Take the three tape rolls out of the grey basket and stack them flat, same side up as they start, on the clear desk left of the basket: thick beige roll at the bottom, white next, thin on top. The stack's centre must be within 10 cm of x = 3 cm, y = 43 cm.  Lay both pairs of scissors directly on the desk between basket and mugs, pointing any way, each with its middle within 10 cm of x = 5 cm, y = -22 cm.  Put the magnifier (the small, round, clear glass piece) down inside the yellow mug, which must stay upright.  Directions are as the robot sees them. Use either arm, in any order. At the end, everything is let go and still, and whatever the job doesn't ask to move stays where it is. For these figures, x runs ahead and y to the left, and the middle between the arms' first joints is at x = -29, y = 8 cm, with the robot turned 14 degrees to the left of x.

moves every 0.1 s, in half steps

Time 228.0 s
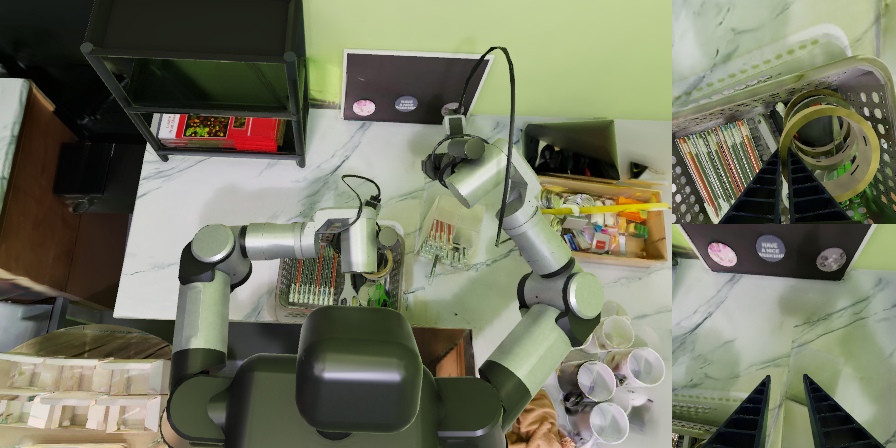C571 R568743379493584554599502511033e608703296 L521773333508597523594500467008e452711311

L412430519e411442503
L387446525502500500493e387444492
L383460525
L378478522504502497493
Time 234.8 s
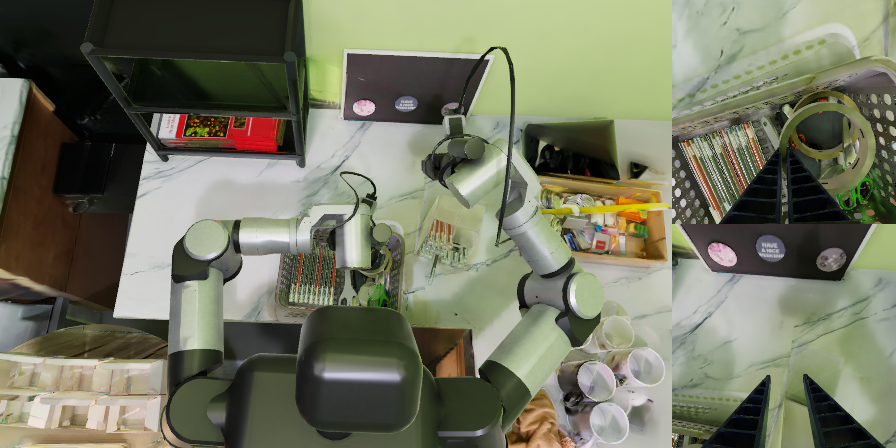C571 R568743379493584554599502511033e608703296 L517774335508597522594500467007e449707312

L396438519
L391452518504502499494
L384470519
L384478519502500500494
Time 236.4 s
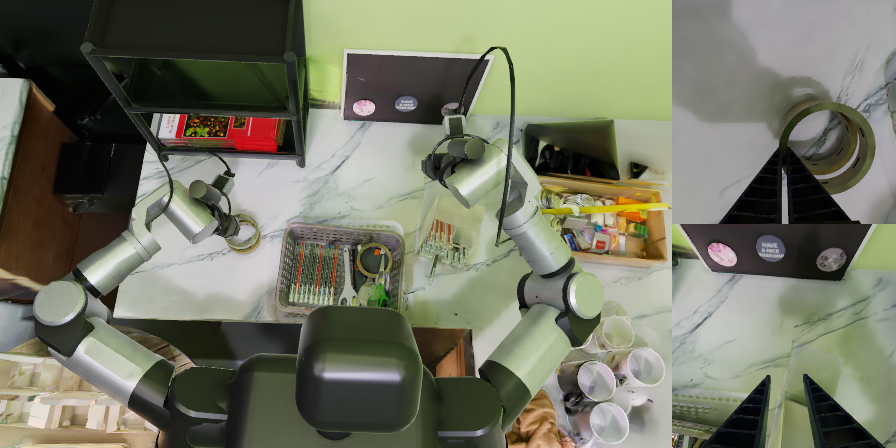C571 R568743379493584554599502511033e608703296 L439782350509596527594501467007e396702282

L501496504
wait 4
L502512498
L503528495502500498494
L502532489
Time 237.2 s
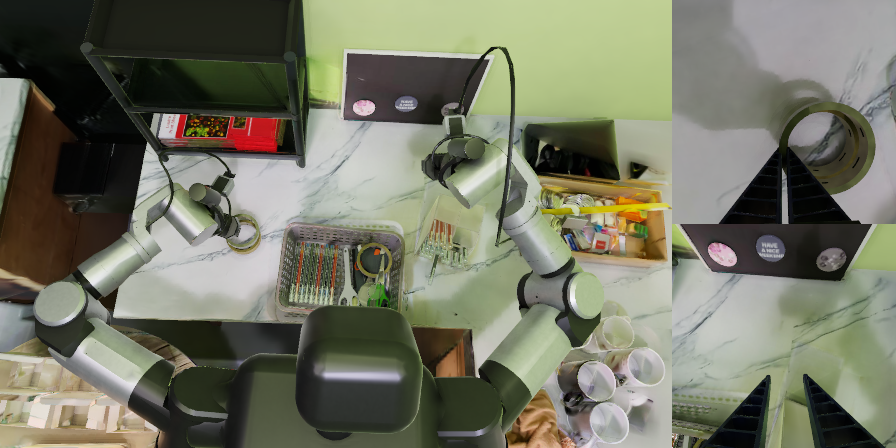C571 R568743379493584554599502511033e608703296 L439784351509595528595500467007e396703282

L500526490
L501514494500502500522
L501506496500502500522
L501502496500500500516
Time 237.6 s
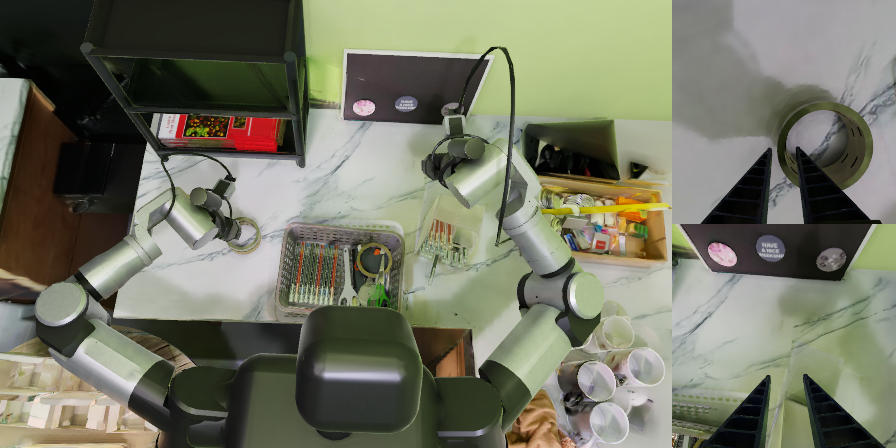C571 R568743379493584554599502511033e608703296 L439787350510595528594500467027e396704281

hold
hold
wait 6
R478496487 L500476502
R457494473498502498500 L502452502
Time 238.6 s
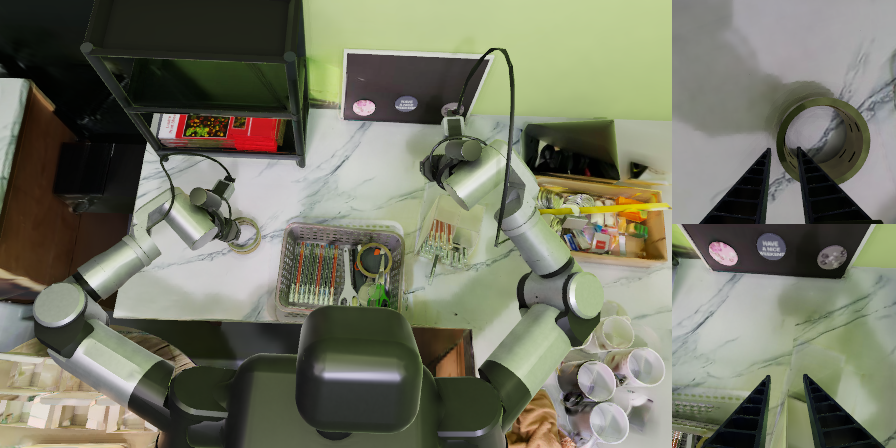C571 R565742377493584554600502509033e607703297 L439784349510596527595500467027e396703281

R429496449493502493500 L518422509
R414498433490504491500 L533410513
R412506419488504490500e460468529 L537418516
R422516409488506488500e460464527 L535436513
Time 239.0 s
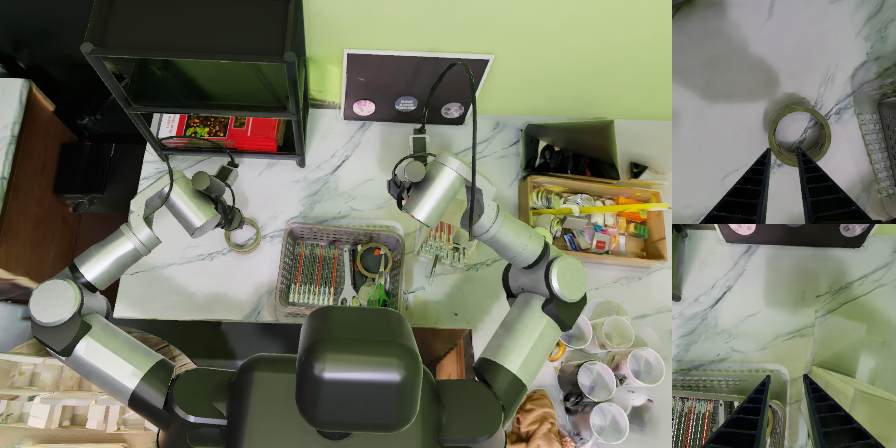C571 R549743362501588547600497503033e599700302 L444769351510596528594500467027e397698284

R442528404486506486500 L519466507
R447538397484504486500 L507486505
R461548397486506488500 L500498500
R469554398486506488500e470480513
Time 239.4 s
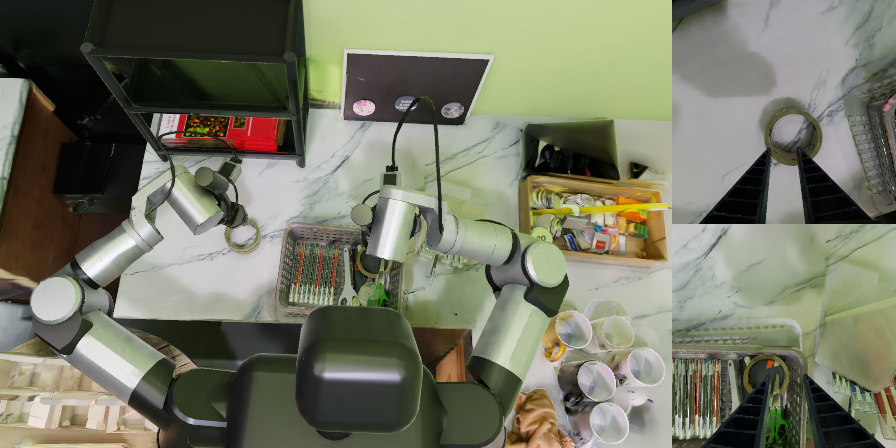C571 R539752340511593536599489497033e591699306 L446766352510595528594500467027e398697285

R483562399486506486500e473488510
R488566403488504488500
R496580412488504490500
R501592423489502492500
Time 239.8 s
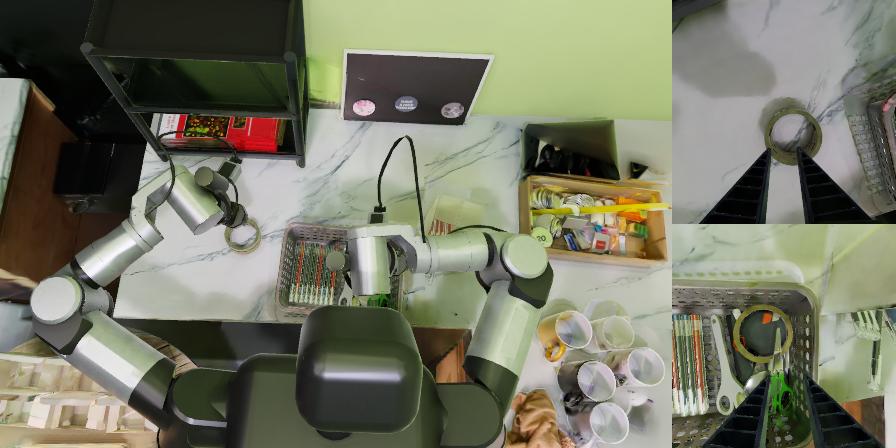C571 R538767322520594527598481494033e586701308 L446766352510595528594500467027e398697285

R502582453493502495500e492510501
R500568478e494490503
R506532497
R504510497
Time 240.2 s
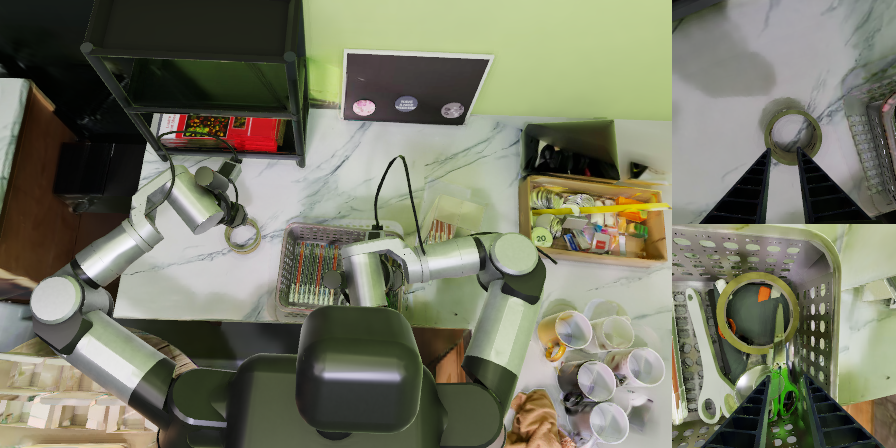C571 R538778317521595525598480494033e585703308 L446766352510595528594500467027e398697285

hold
hold
R498516502
R498532502
R501544496496500499500e492496503
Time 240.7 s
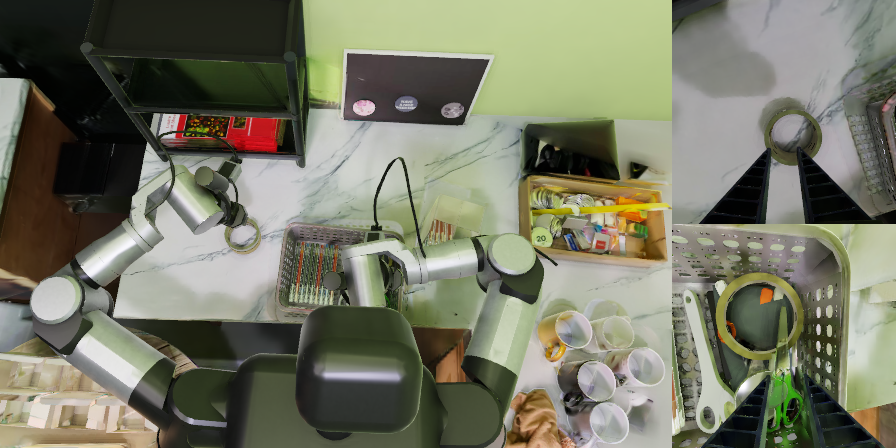C571 R537782317521595525598480494033e585704308 L446766352510595528594500467027e398697285

R501548496e490490504
R502532502
R502522500
R500512500500500500466
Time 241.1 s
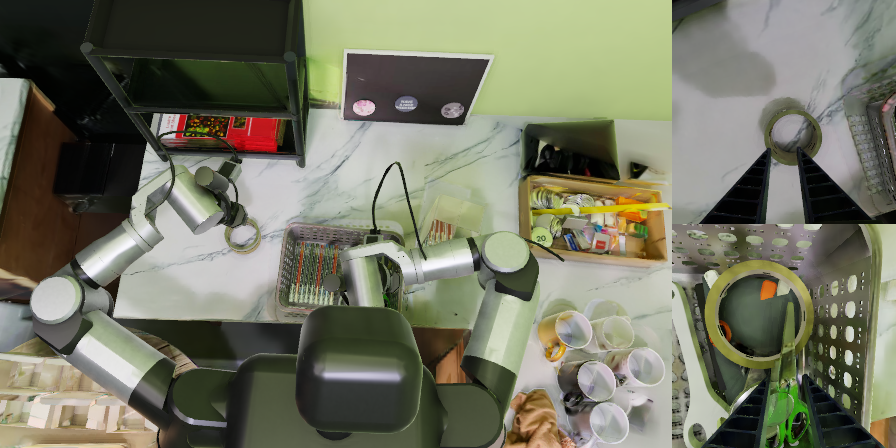C571 R538788318521595525598480494026e583704309 L446766352510595528594500467027e398697285

R500506498500500500466e496492503
R499504496500500500480e496490503
R499504496498500500481
R499504496498500500481
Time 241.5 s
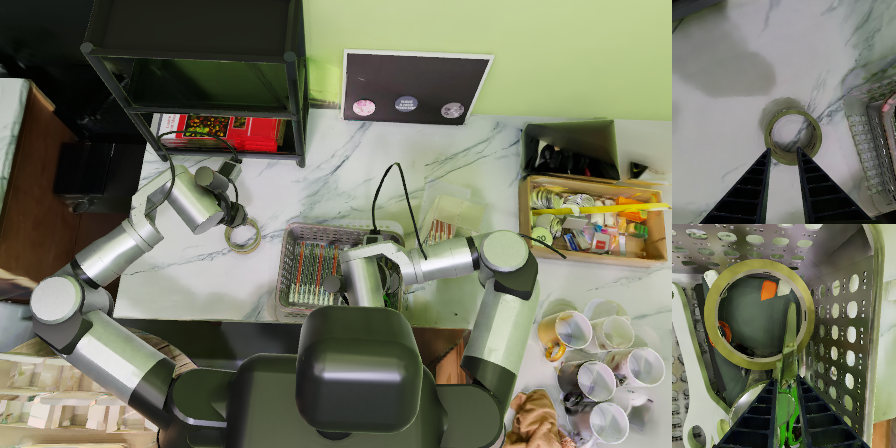C571 R538788318521594525598480494019e583702309 L446766352510595528594500467027e398697285

R499502496
R499502496
R499502496
R499502496
R499502496
R500502498
R500502498
R499502496
R500472498
R500442500
R500408510
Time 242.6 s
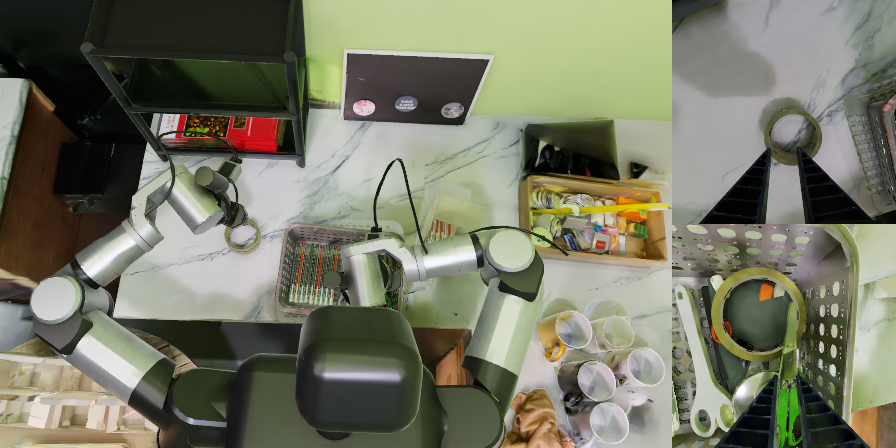C571 R538780317522595523598479494019e584697309 L446766352510595528594500467027e398697285

R500392512e505414493
R505378519500500500490e510400486
R510370525
R527370526500502500490
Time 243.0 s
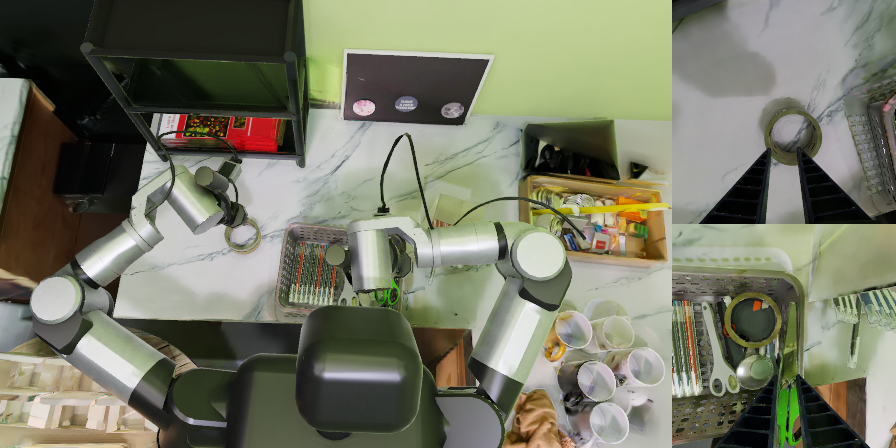C571 R541756319522595521598479494019e587680305 L446766352510595528594500467027e398697285

R540376520496502501490
R565390514496502501490e554426446
R582402505498502500490e564432435
R604428491498504498490
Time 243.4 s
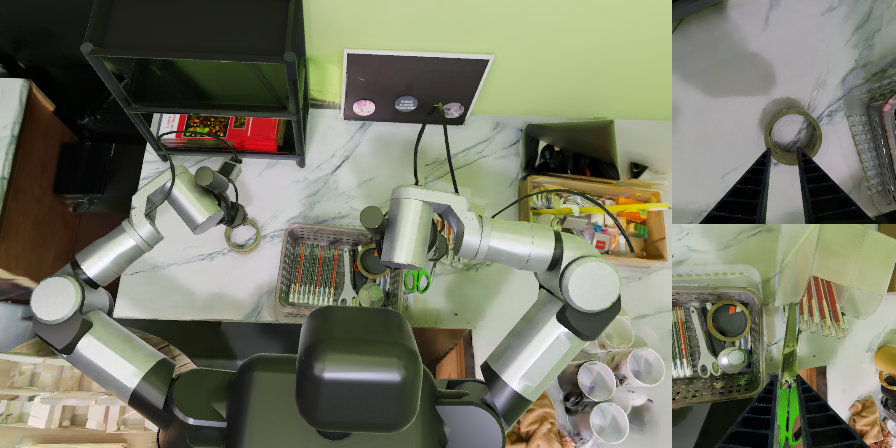C571 R555734321522596518597478494019e599668294 L446766352510595528594500467027e398697285

R616450479495504497490
R620480468493502497490
R621504462494502499490
R618530454493502497490
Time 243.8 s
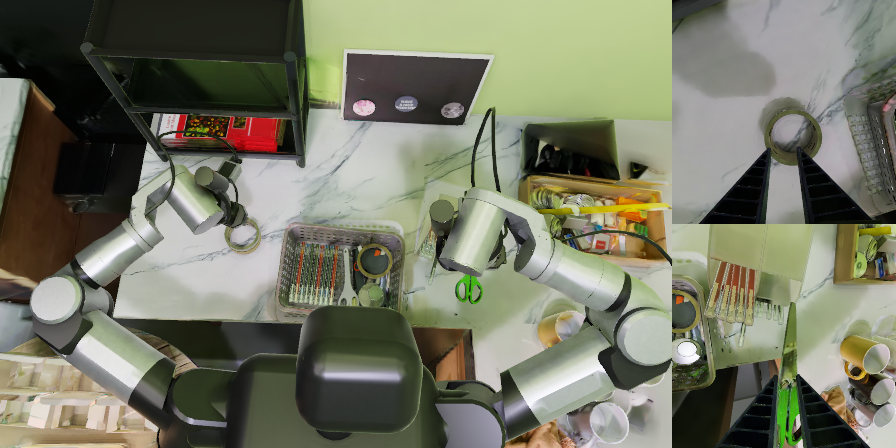C571 R580731314524596513597477494019e616669277 L446766352510595528594500467027e398697285

R612546455495502497490
R602568455495502497490
R594582456493504497490
R579600463493502497490
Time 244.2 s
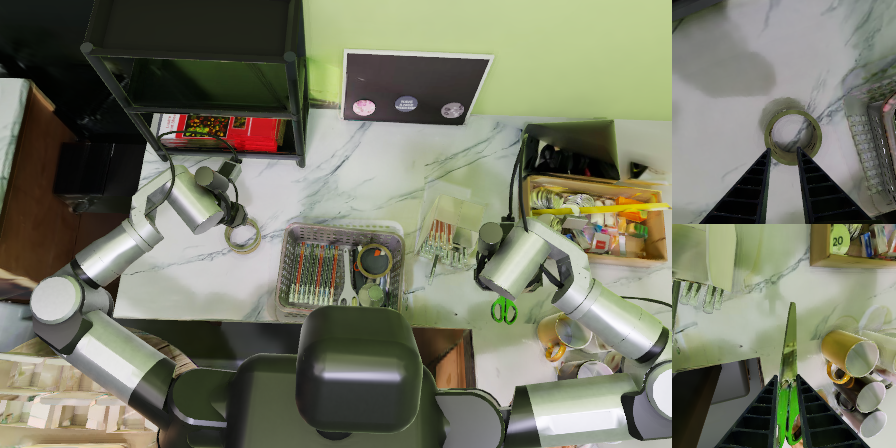C571 R601746307526596511597475493019e626673259 L446766352510595528594500467027e398697285

R568610469493502497490
R547622476493502497490
R532628487494502499490
R515628493494500499490
